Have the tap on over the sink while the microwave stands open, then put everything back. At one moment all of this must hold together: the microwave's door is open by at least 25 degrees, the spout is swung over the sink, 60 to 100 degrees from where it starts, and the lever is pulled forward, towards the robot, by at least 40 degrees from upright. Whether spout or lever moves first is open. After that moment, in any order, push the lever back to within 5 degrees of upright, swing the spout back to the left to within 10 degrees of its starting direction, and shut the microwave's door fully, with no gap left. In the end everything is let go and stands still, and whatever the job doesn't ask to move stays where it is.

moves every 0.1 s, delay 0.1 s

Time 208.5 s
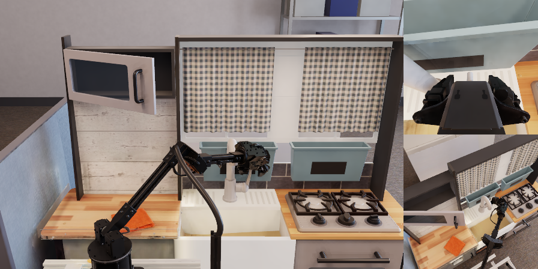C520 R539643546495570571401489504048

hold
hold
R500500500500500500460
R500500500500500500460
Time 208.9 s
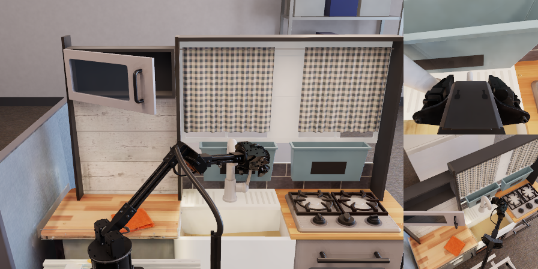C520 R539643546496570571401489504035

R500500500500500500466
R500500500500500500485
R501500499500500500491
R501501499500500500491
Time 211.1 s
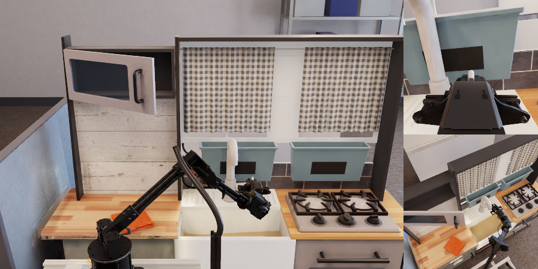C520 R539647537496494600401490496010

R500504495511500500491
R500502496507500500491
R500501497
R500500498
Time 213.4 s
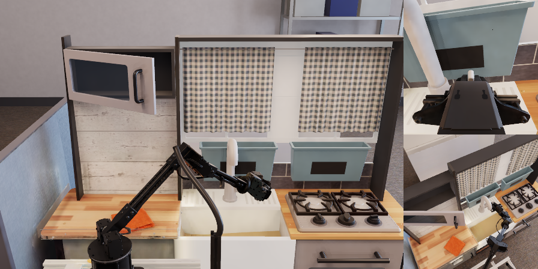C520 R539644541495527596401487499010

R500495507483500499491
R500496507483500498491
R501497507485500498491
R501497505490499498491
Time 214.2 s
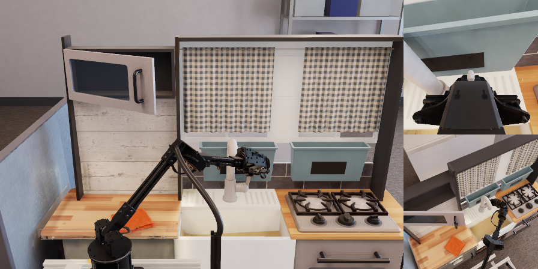C520 R539643546496561579401487505010

R500500503491499499491
R501500502494499499491
hold
hold
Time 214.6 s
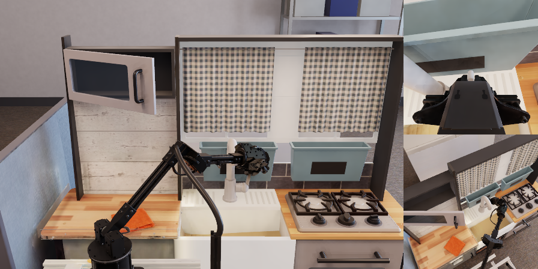C520 R539643547495567574401487505010

hold
R501500498
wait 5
R501500499500500499539
R501500499500500499539
R502488488500500500530
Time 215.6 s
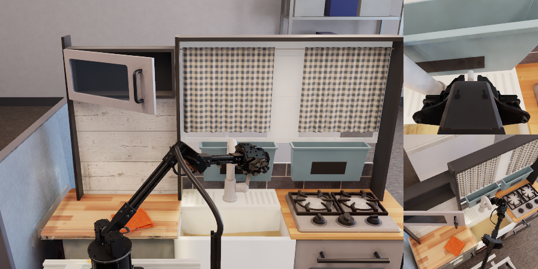C520 R539643547495567574401488505037

R505477477500501500511
R513461478499504497500
R522450480497508494500
R515448491495511492500
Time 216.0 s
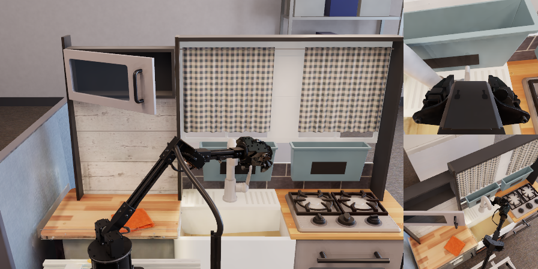C520 R544633540502570571401492511048

R504444501495511489500
R489448508494510489500
R477454514493509489500
R466463518492508489500
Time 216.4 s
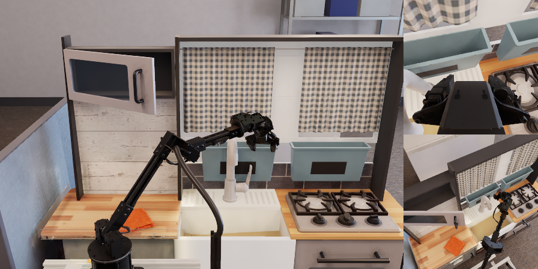C520 R545615539526576560405509530048

R461468517493508489500
R457479508493507489500
R458489500494506490500
R467493498496504493500
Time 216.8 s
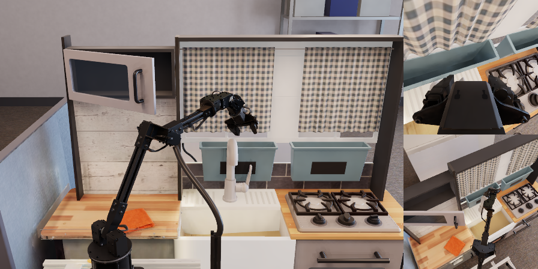C520 R531607542545577545412528540048

R474496488498502494500
R477502476499502494500
R478505471498503494500
R487509473500502494500
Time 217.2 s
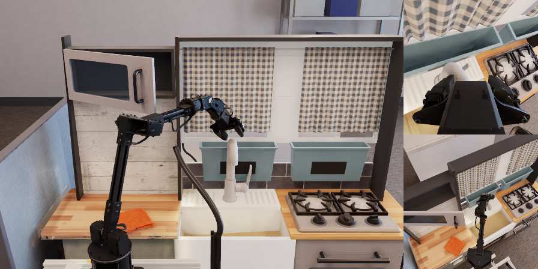C520 R523609534554575539418538542048

R495518475501500495500
R500516479
R507516495
R517518506
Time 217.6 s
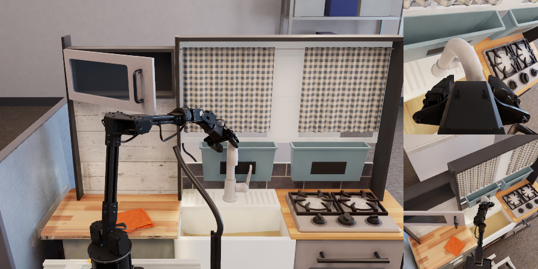C520 R522614529557571541419541541048

R502516509505504503500
R485514507508506508500
R478503507511505510500
R478499507513505512500
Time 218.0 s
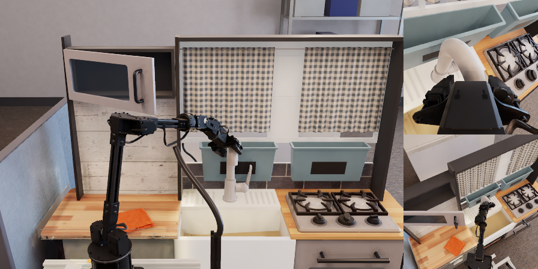C520 R522620531555572542420532551048

R479496509515506513500
R479497510514505514500
R480497511513505514500
R482497511512506515500
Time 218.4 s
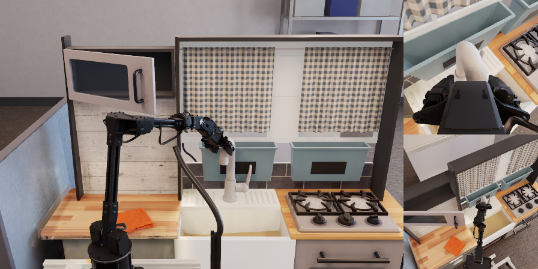C520 R516619535546573551422506562048

R483497512512507515500
R484496513512507515500
R486497515510506516500
R487498516509506517500
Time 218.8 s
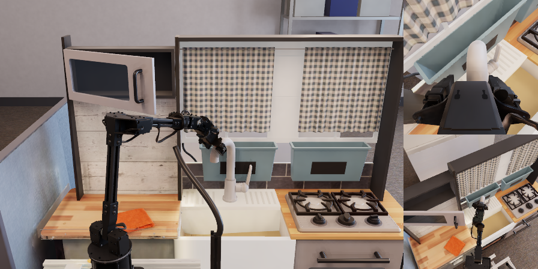C520 R511618540537572559430480569048

R489498517509506516500
R490502517506506517500
R492502515504505514500
R493502513503503510500
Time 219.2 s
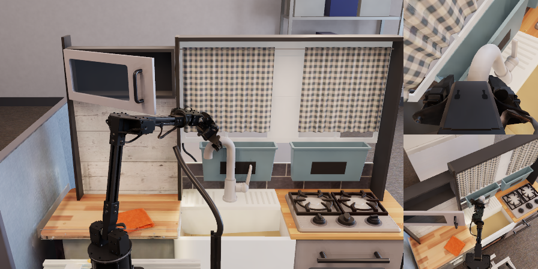C520 R509617546529572564443459571048

R493497501501501506500
R493492491500499502500
R494485483
R496478479501500499500
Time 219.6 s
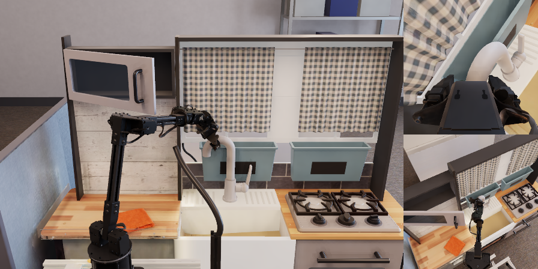C520 R507615545526573564444457571048

R497484486
R497494493
R498501496
R498501497
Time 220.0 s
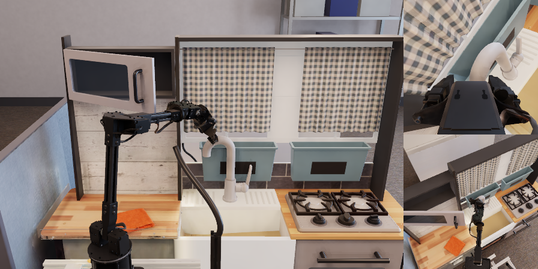C520 R506610543527571566443457570048

R499500496
R499501496
R498501497
R499500497
R499500496
R499500497
R499500497
R499500497
R499500497
R490497485500498498500
R481494473501496494500
R483492476502498495500
R483489478504498495500
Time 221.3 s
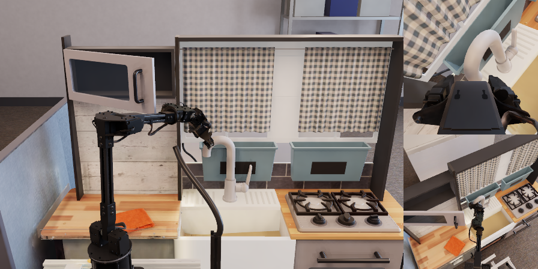C520 R501610536527571565438461568048

R479492474504497493500
R476491470504497493500
R484492481503498495500
R484492481504498495500
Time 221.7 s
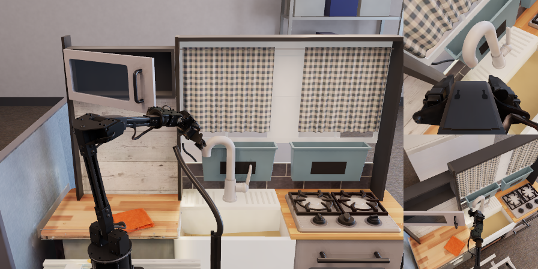C520 R495608526532566568433465565048

R478493476503497493500
R473491472504496492500
R482491483504497494500
R481492484503497494500
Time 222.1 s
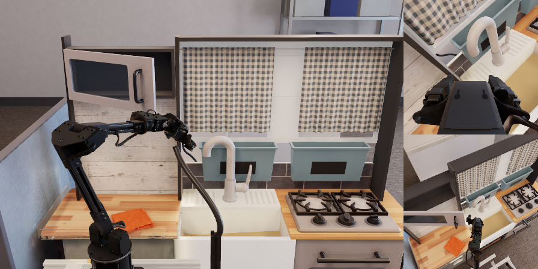C520 R488605518534561572427469561048

R474491481503496492500
R468488479504495491500
R478490487503496494500
R471484487504494493500
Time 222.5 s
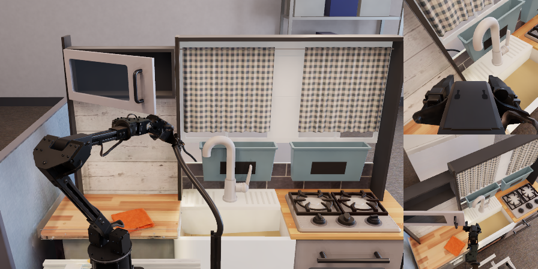C520 R479601511537555575421476557048

R461477481504493489500
R453465481506489487500
R453462484506487488500
R463455489508488487500
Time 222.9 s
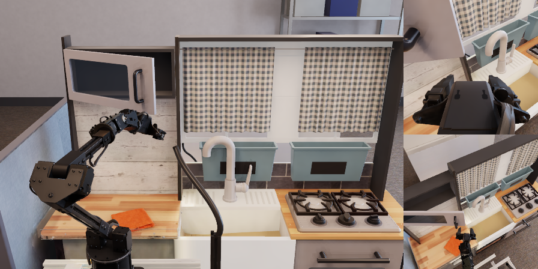C520 R465591505540545580413489549048

R470448494511488487500
R483448499511490490500
R492449504510490491500
R502464515506495496500
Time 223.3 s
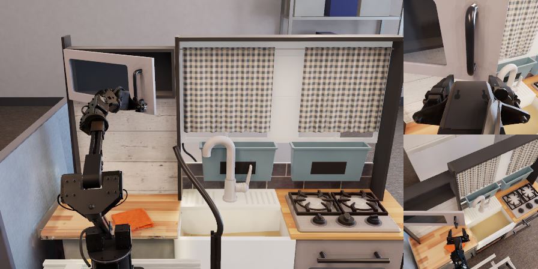C520 R457569504533525591406501533048

R509479526
R515495532499499501500
R518501531500496501500
R521503531500497501500
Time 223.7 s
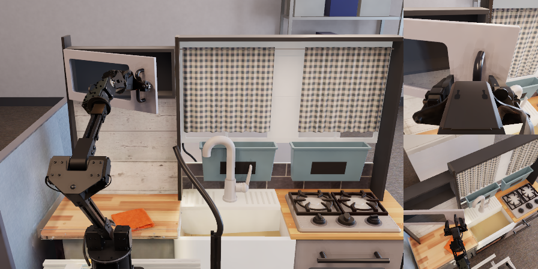C520 R460563515526523594404502526048

R521503533500497502500
R518503535499496502500
R517503535499496502500
R514503535500495502500
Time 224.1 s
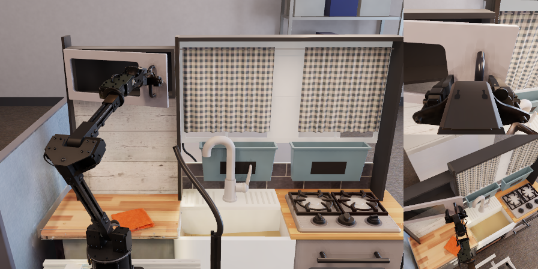C520 R465563528518524596402502518048

R511504532500496502500
R508504523500498502500
R505503519500498502500
R504502517500498501500
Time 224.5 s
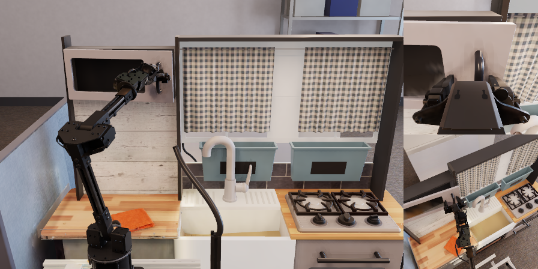C520 R468563538512523596401501512048

R503502515500498501500
R503502513
R502502510500499502500
R501502508500498502500
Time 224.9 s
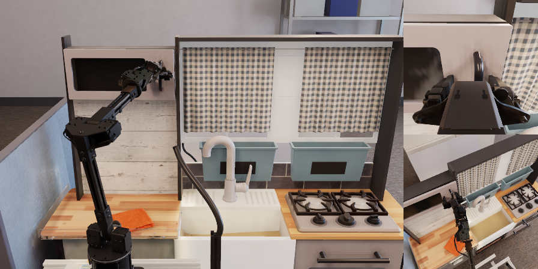C520 R469563544510523597401502510048

R501502507
R502502507499499501500
R501503508
R501503508500499502500
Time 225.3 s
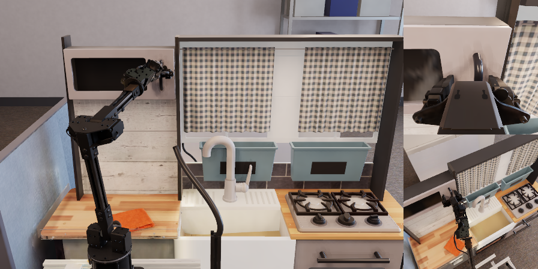C520 R469562545509523597400503508048

R501504507
R502503506500500503500
R502503506500500503500
R502504506500501503500
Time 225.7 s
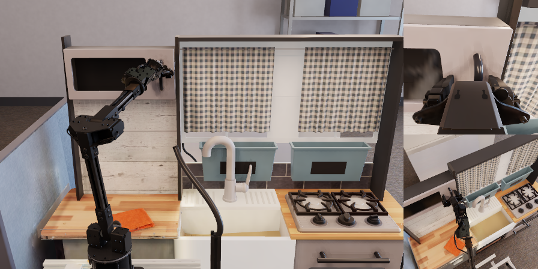C520 R469562545508524597400504507048

R501504506500501503500
R502504506501501503500
R502503506501501504500
R504504506500501503500
R503504506501501503500
R503504506501501503500
R502503506500501503500
R502503506501501503500
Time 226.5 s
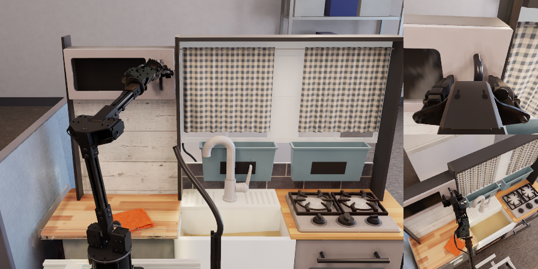C520 R469562545508524597400504507048

R502504506501501503500
R503504506
R502498495
R501493483
R499485475
R498473468
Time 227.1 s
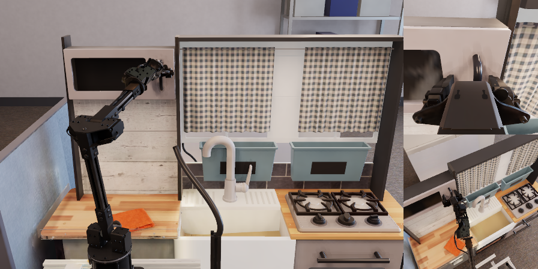C520 R469559542508522597400502508048

R499472470
R499475475
R499485485
R500494493
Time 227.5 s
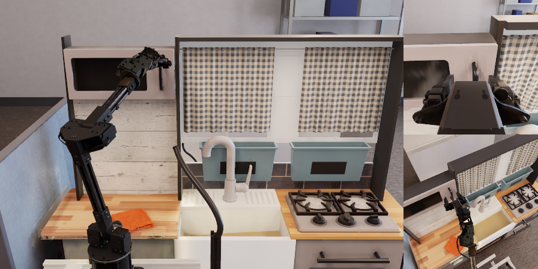C520 R468551534507522597400500508048

R500500497
R500500497
R500500497
R499500497
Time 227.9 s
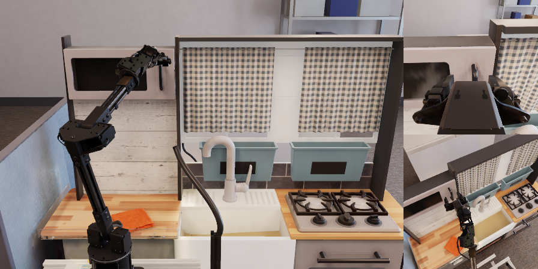C520 R469551533508522597400500508048

R499500497
R499500497
R500500497
R500499497
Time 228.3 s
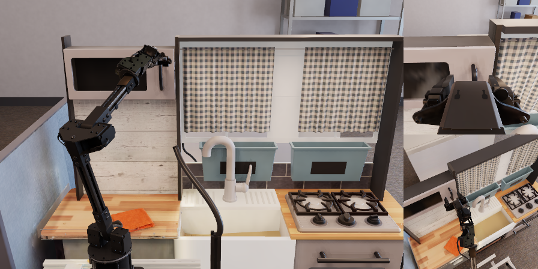C520 R469551533508522597400500508048

R499500497
R499500497
R499500497
R499501498
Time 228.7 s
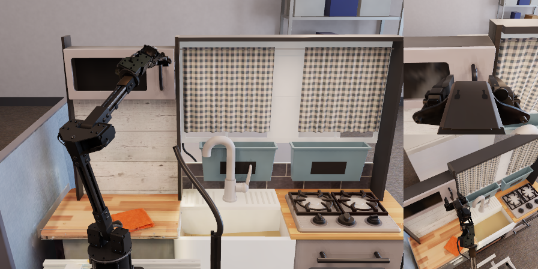C520 R469551533508522597400500508048

R499500497
R499500497
R499501498
R499500497
R500500497
R499500497
R499500497
R499500497
R500500498
R499501498
R499500497
done
